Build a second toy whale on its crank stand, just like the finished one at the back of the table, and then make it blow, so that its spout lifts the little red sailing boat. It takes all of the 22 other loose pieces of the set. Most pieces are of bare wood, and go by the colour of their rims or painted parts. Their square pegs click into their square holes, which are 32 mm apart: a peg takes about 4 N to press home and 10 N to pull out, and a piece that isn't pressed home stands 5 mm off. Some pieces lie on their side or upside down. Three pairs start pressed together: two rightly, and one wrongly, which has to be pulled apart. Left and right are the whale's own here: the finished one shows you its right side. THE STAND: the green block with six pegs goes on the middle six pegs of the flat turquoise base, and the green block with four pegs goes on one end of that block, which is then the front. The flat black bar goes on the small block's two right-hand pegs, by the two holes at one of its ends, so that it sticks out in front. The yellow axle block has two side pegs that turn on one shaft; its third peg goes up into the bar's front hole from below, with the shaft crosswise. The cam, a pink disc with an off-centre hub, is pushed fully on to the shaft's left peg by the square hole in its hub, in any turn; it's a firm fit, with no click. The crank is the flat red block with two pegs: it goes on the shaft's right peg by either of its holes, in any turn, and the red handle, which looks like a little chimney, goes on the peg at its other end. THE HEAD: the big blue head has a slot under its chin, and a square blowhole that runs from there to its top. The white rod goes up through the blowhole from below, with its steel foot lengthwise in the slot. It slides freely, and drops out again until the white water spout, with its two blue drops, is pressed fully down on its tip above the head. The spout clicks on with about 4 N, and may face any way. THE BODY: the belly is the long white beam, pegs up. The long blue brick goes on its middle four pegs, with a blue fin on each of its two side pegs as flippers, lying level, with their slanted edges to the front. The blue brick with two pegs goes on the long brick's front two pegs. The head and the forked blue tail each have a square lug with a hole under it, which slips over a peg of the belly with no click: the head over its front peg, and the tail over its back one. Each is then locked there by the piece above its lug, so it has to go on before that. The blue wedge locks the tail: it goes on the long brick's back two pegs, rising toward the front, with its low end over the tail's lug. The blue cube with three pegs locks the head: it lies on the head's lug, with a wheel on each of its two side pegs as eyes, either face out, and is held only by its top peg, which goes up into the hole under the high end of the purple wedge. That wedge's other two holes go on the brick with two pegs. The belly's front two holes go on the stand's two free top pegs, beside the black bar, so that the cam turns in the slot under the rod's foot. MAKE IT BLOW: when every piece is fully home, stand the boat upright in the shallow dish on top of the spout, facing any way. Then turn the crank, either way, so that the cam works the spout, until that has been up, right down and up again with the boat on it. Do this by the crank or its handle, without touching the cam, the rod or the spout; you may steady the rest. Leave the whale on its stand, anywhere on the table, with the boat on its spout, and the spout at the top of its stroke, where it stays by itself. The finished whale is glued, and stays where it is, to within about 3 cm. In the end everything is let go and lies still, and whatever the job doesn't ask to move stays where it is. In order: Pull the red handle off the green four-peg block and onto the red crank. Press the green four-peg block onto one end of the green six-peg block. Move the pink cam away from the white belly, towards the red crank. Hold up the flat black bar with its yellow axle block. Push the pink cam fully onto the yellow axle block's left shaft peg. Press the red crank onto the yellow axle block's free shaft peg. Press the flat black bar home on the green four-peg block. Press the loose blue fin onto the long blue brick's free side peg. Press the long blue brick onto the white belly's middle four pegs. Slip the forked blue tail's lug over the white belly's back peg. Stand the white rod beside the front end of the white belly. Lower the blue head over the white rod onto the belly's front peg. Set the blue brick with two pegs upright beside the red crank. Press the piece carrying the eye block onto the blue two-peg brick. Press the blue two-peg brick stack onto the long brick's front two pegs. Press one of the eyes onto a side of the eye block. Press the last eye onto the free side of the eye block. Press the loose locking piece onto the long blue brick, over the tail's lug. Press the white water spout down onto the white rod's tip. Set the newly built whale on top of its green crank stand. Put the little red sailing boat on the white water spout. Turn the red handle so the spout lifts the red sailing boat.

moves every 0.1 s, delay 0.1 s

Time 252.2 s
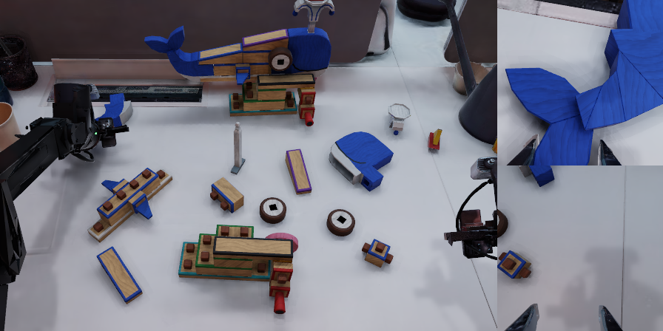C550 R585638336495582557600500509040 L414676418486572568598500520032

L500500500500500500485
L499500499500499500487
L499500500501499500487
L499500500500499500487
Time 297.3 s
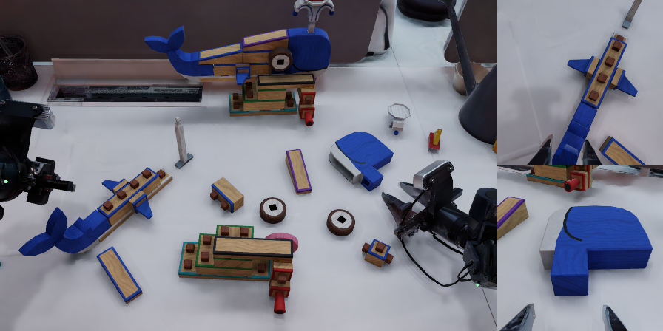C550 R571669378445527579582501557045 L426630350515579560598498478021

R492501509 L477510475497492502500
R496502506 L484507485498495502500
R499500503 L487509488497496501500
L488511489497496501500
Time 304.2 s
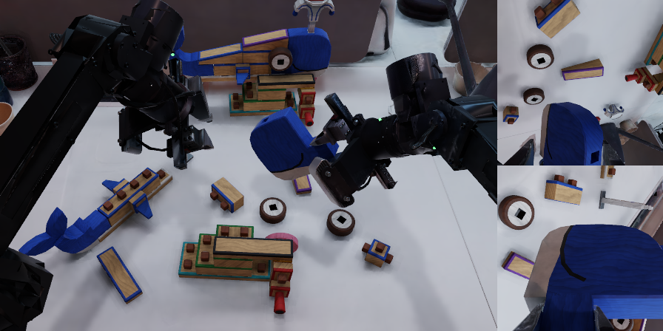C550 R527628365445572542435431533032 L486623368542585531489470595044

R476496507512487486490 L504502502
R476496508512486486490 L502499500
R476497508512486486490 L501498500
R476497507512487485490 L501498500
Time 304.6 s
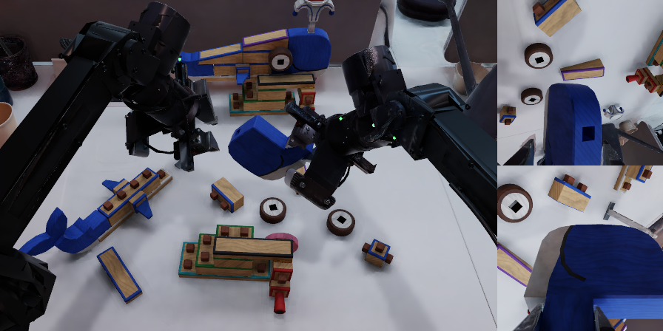C550 R518630367452577542419443513032 L487624369542585531488471595044

R476496507511487486490 L501498500
R485494506508491491490 L501498499
R488494505508492493490
R488494506508493493490
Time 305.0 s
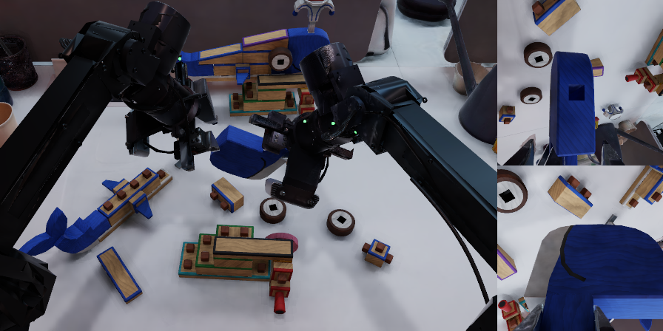C550 R512631369459581543411455498032 L487624368542585532488471595044

R485494506508493493490
R487494504506494495490
R491494504506495496490
R493493505506496496490
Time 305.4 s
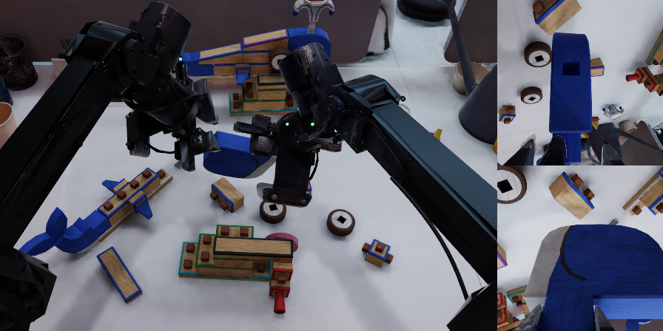C550 R508632369463582544407464489032 L488624368542585532488471595044

R491493505506496496490
R490493505506495497490
R490493504505495497490
R494493504504496498490
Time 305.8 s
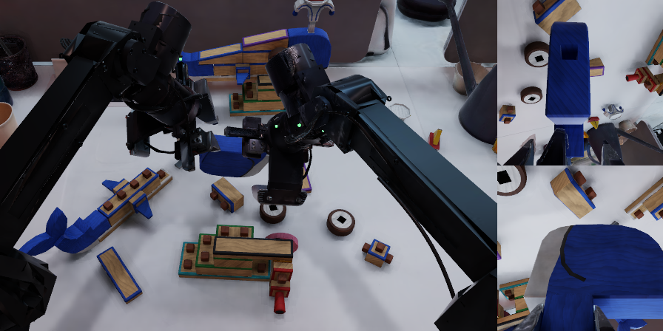C550 R505632370466582545406470483032 L488624368542585532488471595044

R496492503504498499490
R498492503503499501490
R498491503503500502490
R498491503503499502490
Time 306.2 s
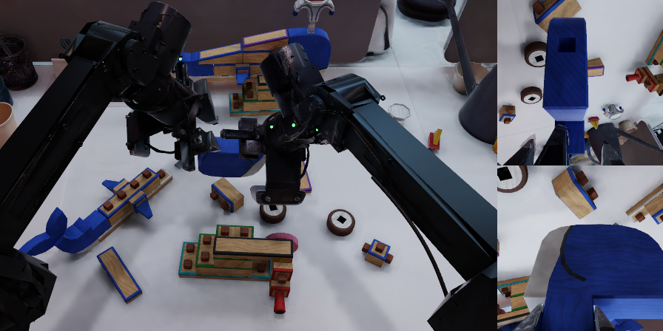C550 R505632370467583545406472482032 L488624368542585532488471595044

R497491503503499502490
R497492503503499502490
R498493502
R499495501
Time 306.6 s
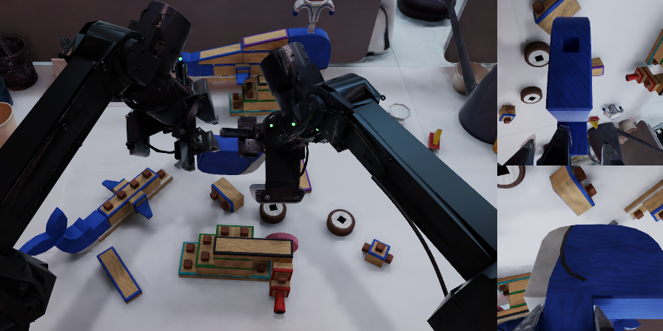C550 R504631371466581547406472481032 L488624368542585532488471595044

R500496500
R500497500
hold
hold
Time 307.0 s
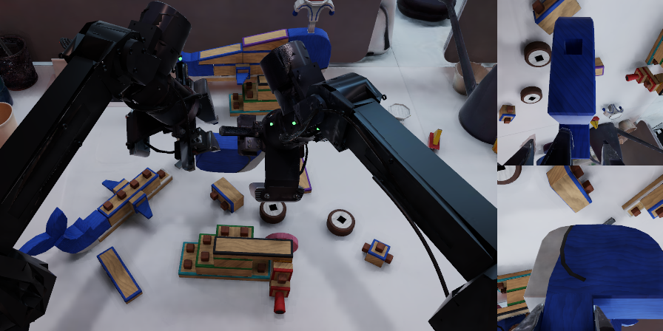C550 R504631371465581547406471480032 L488624368542585532488471595044

hold
L501504503
L501507505
L504512506
L506516507
L507515507
L507513506
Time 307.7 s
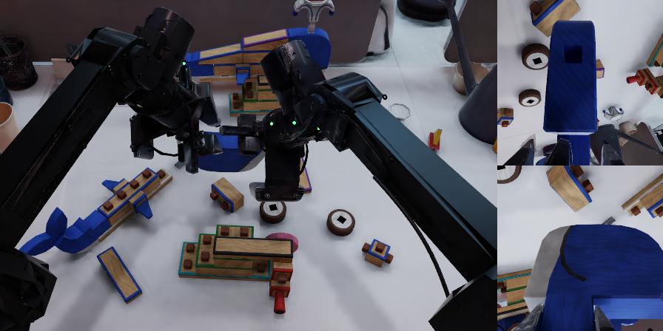C550 R504630371465581547406471480032 L489627370543585532488470595044

L505513505
L504512505
L504510505
L504510505
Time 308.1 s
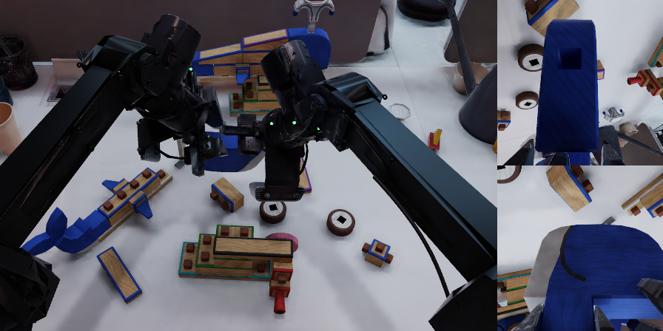C550 R504630371465581547406471480032 L490630371543585532488470595044

L504511504
L503509504
L502507503500500499474
L501505502500500499474
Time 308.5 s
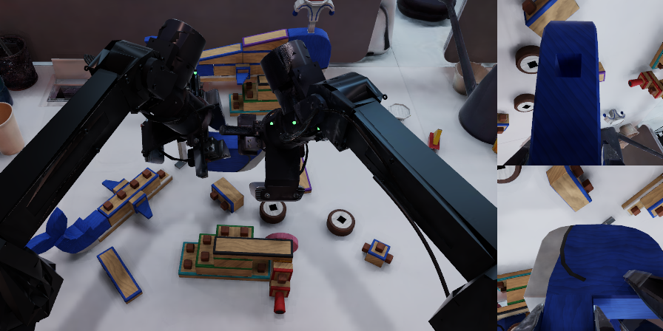C550 R504630371465581547406471480032 L491632372543585532488470595034

L501503502500500500484
L500501501500500500488
L500501501500500500488
L501502501499500500488
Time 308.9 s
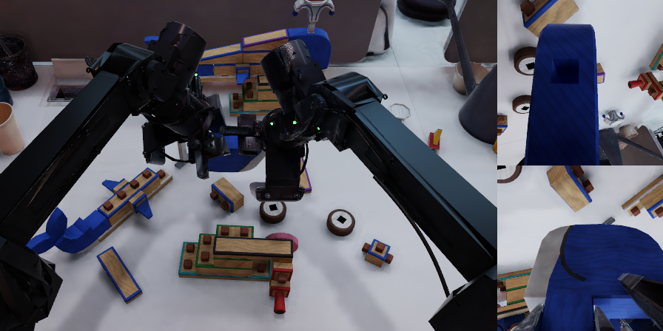C550 R504630371465581547406471480032 L491632372543585532488470595030

L501502501
hold
hold
hold
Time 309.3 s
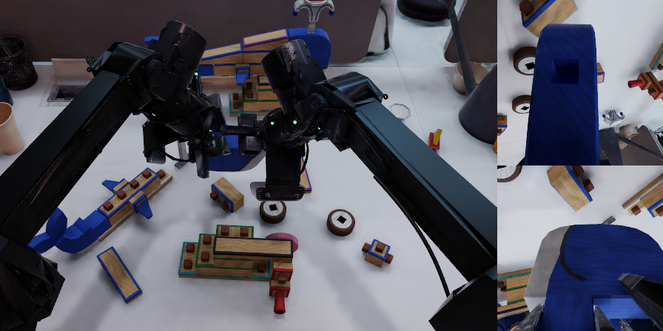C550 R504630371465581547406471480032 L492632372543584532488470595030

hold
hold
hold
hold
R499501499500500500514
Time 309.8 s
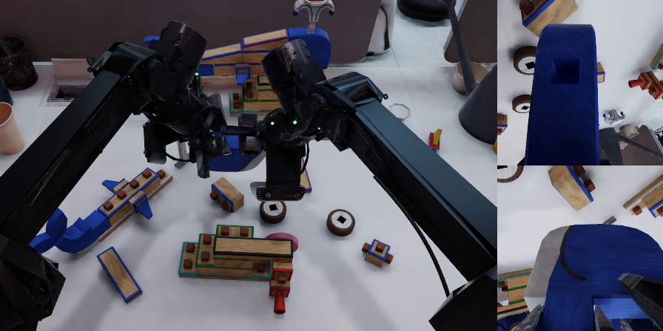C550 R504630371465581547406472480032 L492632372543584532488470595030

R499500499500500500509
R500501499499500500505
R502505499 L501495501
R502505499 L501495501
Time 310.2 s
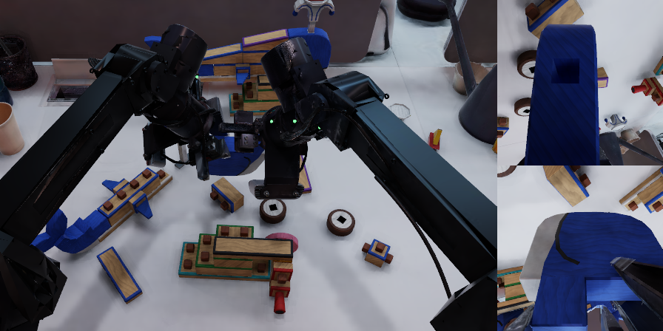C550 R504629371464580548407471480041 L491634372542586530487473595030

R501506499 L501495501
R505499494 L501496501
R509491490 L501496501
R513481485 L501496501
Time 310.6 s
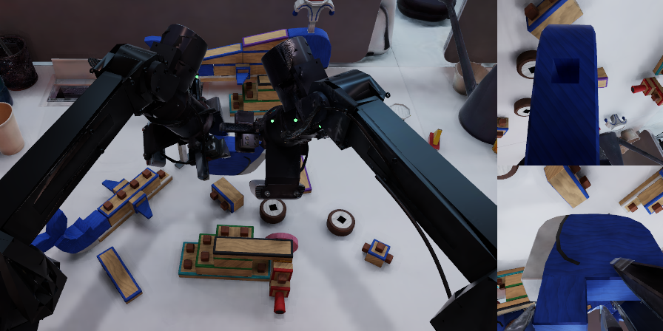C550 R504628370464581547407471480040 L491634372542585531487472595030

R515473483 L500497500
R516477484500503500500 L500497500
R517484487499505502500 L500498500
R520494490497511505500
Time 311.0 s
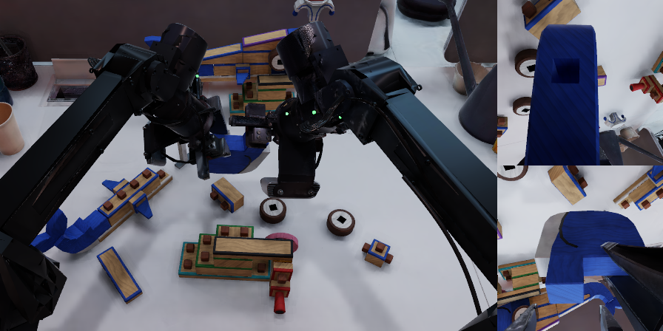C550 R509619364464580548407469481040 L492634372542585531488471595030

R521500492495516509500
R520501494495519511500 L496494500504505501490
R519500495496519512500 L492490501507509503490
R519501495496519512500 L490490504510513504490
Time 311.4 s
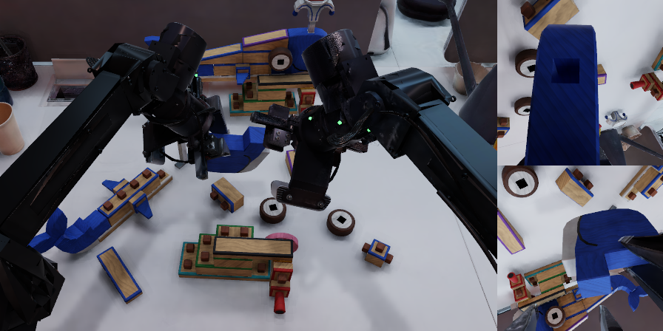C550 R516620360464579550410457503040 L491632372543584532493467594030

R519502496496519512500 L490493506511516506490
R520503497496519512500 L490496508511517507490
R519503496496519512500 L490497508512518507490
R519503496496519512500 L491501507511518508490
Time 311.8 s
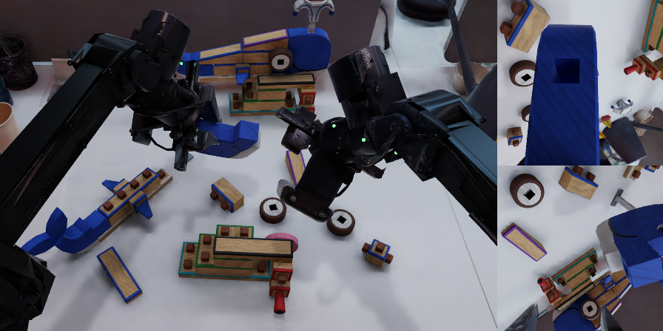C550 R523621358465577554420446525040 L487628375544582537514454587030

R519503496496519512500 L492502507511518508490
R520503496496519512500 L491499507512518508490
R520504496496519511500 L491499508512518508490
R520504496496519511500 L491498509512517508490
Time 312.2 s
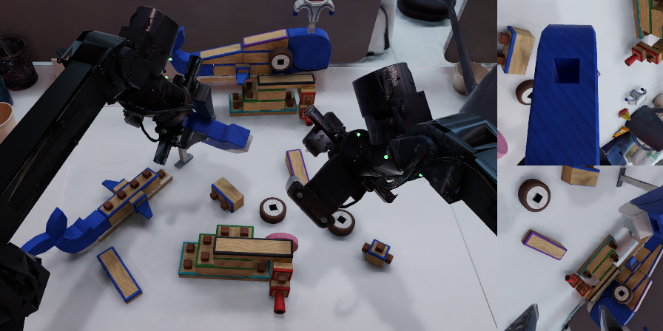C550 R529623356467575557436438545040 L483628377544581538537445575030

R520504496496519511500 L492498509513517508490
R520504496496519512500 L492500509512517508490
R521504496496519512500 L491500508512517509490
R521505496496519512500 L491497509513517509490
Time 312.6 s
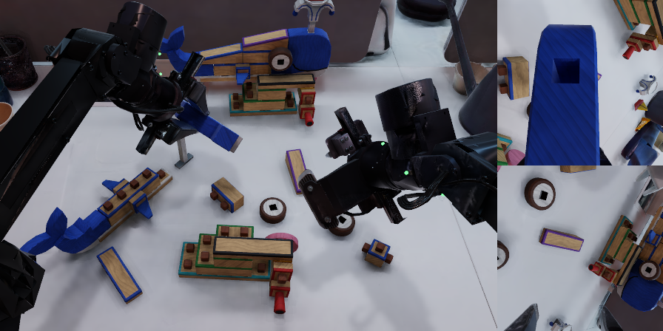C550 R536624353469574560457433561040 L480626380544580541557440556030

R520505495496519511500 L491499509513517509490
R519504495496519511500 L492497510513517509490
R520504495496520511500 L491497510513517509490
R521505496496520512500 L491498509513517509490
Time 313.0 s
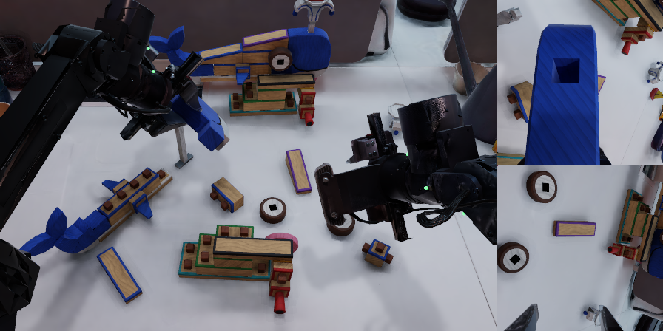C550 R542626351473573562482433572040 L476624383544578544573440533030

R522506496496520512500 L491501509512517510490
R521505496496519511500 L492500510512516510490
R520505495496519511500 L492499509512517510490
R520505495496519511500 L492501509512517510490
